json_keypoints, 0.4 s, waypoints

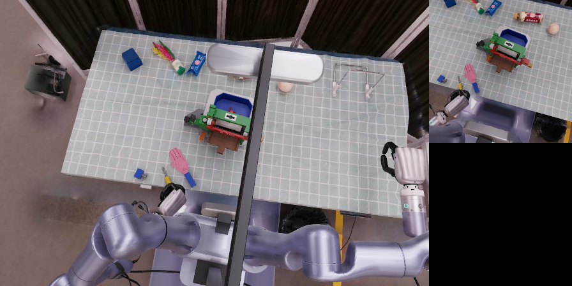R 325 -473 271, 41 56 -72, 84 9 54, 3, tips -24 97 102, -45 102 130, -41 79 80, -55 82 68, -71 77 58. L 155 205 41, 54 32 -78, 51 -86 0, 29, tips 9 100 121, 30 121 149, 33 77 94, 46 80 80, 63 78 73. Camera 20 15 1177, 28 4 -96, 14 -99 0
{"right": {"points": [276.1, -539.6, 357.4, 315.2, -473.6, 264.4, 334.6, -471.6, 276.9], "thumb": [-23.7, 96.5, 101.8], "index": [-44.6, 102.4, 129.8], "middle": [-41.5, 78.6, 80.2], "ring": [-55.1, 82.1, 68.0], "little": [-70.6, 76.8, 57.9]}, "left": {"points": [91.0, 166.7, 134.5, 167.9, 183.9, 40.7, 142.8, 226.0, 40.7], "thumb": [9.5, 100.3, 121.0], "index": [30.0, 120.8, 148.5], "middle": [32.6, 77.4, 94.2], "ring": [45.6, 80.3, 80.0], "little": [62.6, 77.8, 72.8]}}

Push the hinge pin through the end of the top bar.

{"right": {"points": [276.0, -539.7, 357.3, 314.9, -473.8, 264.1, 335.0, -471.7, 277.1], "index": [-44.6, 102.3, 129.8], "middle": [-41.4, 78.6, 80.1]}, "left": {"points": [112.5, 179.7, 103.4, 191.0, 194.3, 9.7, 162.7, 241.8, 9.7], "thumb": [9.4, 100.5, 120.6], "index": [30.0, 120.3, 148.4], "little": [62.5, 77.8, 72.7]}}
